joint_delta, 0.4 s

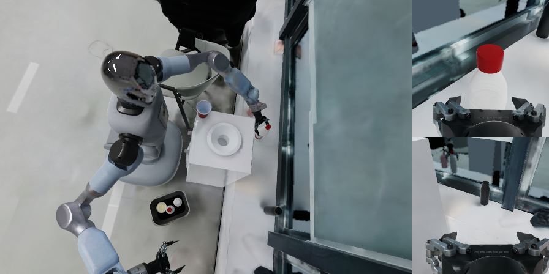R joints -112 41 108 93 32 -26 -80, 300 -578 769, 74 38 -56, 47 -88 3, 103. L joints 159 60 -79 -45 -98 -5 28, 734 190 487, 54 -54 -64, -71 -70 0, 91. Camera 269 -379 1860, 5 32 -95, 98 15 10

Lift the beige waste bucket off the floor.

L458455509430514502486501
